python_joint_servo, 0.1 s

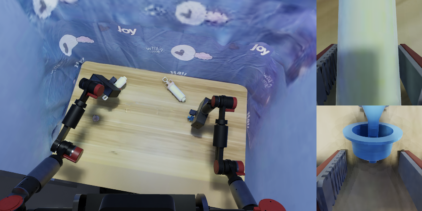R joints 138 -94 -83 -62 -1 107 -67, 474 -256 18, 5 12 -99, 91 -41 -1, 43. L joints -132 -99 114 -57 -17 70 15, 645 183 57, 39 -32 -87, -64 -77 0, 44. Camera 62 -34 1238, 37 -1 -93, 1 -100 2
right.servo_j([2.406, -1.643, -1.455, -1.082, -0.010, 1.869, -1.177])
right.gripper.move(0.043)
left.servo_j([-2.299, -1.730, 1.993, -1.000, -0.297, 1.215, 0.264])
left.gripper.move(0.044)

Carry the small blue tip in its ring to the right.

right.servo_j([2.321, -1.614, -1.370, -1.177, 0.101, 1.835, -1.235])
right.gripper.move(0.044)
left.gripper.move(0.000)
